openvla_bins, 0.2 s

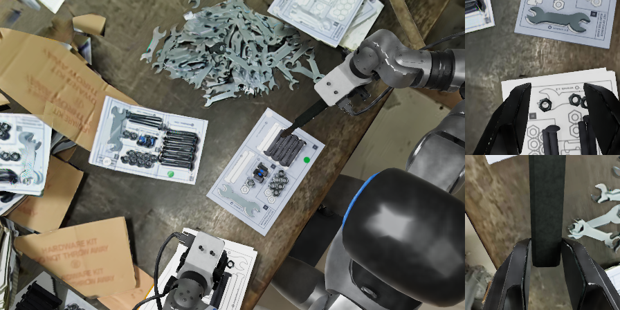R 218 -132 906, -15 27 95, -61 -78 12, 23. L -40 178 848, 25 -36 90, 91 40 -9, 44. Camera 968, 0 -19 -98

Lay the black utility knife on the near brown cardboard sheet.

126 130 126 126 128 126 0 128 128 128 128 128 128 136
